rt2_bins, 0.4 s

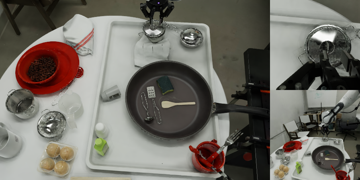R 559 -379 88, -2 2 -100, -99 -14 2, 30. Camera 557 303 785, 6 -45 -89, -99 -13 -1

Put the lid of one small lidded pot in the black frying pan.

0 128 128 120 128 128 129 168
